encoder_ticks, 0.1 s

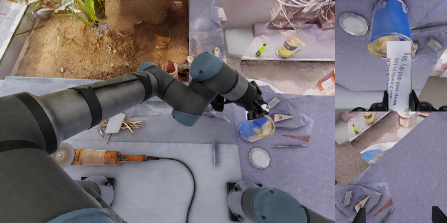R joints -118 -53 -112 -76 83 15, 223 -611 432, 35 -33 -88, -70 -71 -2, 88. L joints -126 -106 -112 -19 47 227, 309 -313 236, -9 -78 -61, 99 -11 -1, 31. Camera 76 2 767, 37 3 -93, 4 -100 -1
704,1442,771,1179,2992,2217,88,612,840,774,1827,2580,4626,31

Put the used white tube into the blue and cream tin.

704,1442,771,1179,2992,2217,88,548,781,836,1869,2610,4564,0
